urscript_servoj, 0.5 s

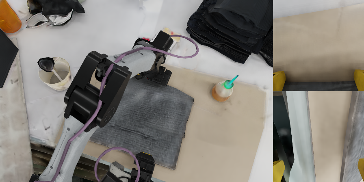R joints 70 103 14 10 31 -21, 143 -30 8, 54 -2 -84, 84 -2 54, 94. L joints -17 143 103 -35 -2 -9, 496 29 17, 25 -3 -97, -13 -99 0, 88. Camera 101 -26 777, 38 11 -92, 28 -96 0
servoj([1.2259, 1.7922, 0.2425, 0.1691, 0.5419, -0.3724]) # right
rq_move(2) # right
servoj([-0.2962, 2.5042, 1.7988, -0.6151, -0.0396, -0.1604]) # left
rq_move(18) # left

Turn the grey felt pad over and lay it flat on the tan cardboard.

servoj([1.2288, 1.7928, 0.2501, 0.1587, 0.5409, -0.3701]) # right
rq_move(0) # right
servoj([-0.3751, 2.3300, 1.4410, -0.4325, -0.0623, -0.2368]) # left
rq_move(15) # left
